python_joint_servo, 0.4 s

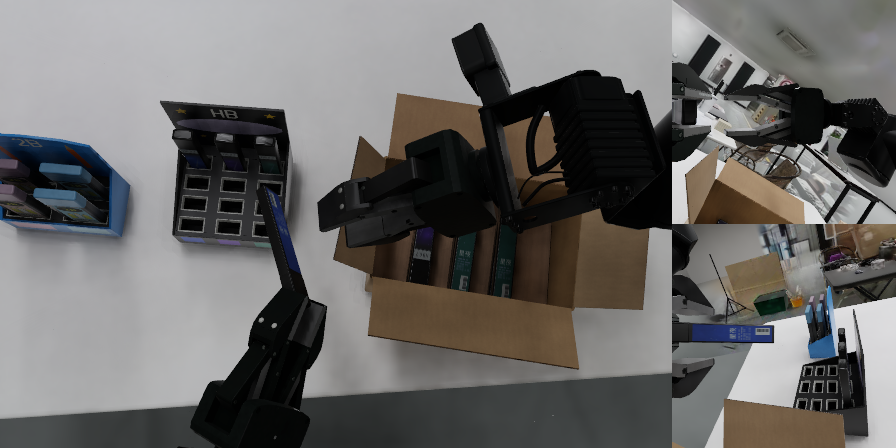R joints -65 -26 67 -54 -164 70 -37, 463 15 248, -17 85 -50, -13 -53 -84, 38. L joints -55 52 -108 -135 12 40 66, 385 57 242, 92 -38 6, -16 -51 -84, 23. Camera 326 28 803, 24 -1 -97, 0 -100 0
right.servo_j([-1.132, -0.455, 1.169, -0.937, -2.870, 1.223, -0.639])
right.gripper.move(0.038)
left.servo_j([-0.954, 0.912, -1.878, -2.353, 0.211, 0.702, 1.154])
left.gripper.move(0.023)

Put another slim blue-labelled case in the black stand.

right.servo_j([-1.158, -0.578, 1.212, -1.179, -2.885, 1.016, -0.820])
right.gripper.move(0.034)
left.servo_j([-0.913, 0.992, -1.660, -2.428, 0.561, 0.629, 1.170])
left.gripper.move(0.010)
